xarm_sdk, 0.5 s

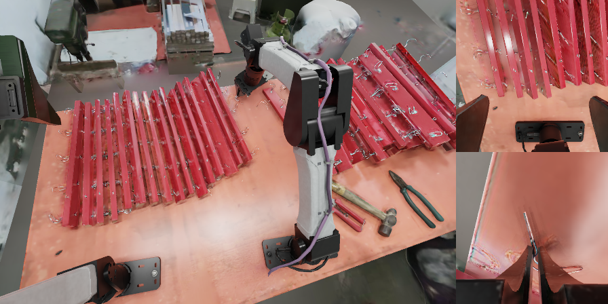R 548 -161 17, 38 -8 -92, -83 -47 -31, 5. L 270 272 298, 45 -1 -89, -1 -100 1, 87. Camera 61 -12 553, 41 -11 -90, -14 -99 6
right.set_servo_cartesian([547.9, -161.4, 17.1, -161.6, -14.2, -64.9])
right.set_gripper_position(45)
left.set_servo_cartesian([270.2, 272.4, 298.4, 179.5, -26.9, -0.3])
left.set_gripper_position(850)

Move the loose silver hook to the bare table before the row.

right.set_servo_cartesian([535.0, -164.2, 62.0, -162.4, -14.0, -64.6])
right.set_gripper_position(0)
left.set_servo_cartesian([270.1, 272.4, 298.4, 179.5, -26.9, -0.3])
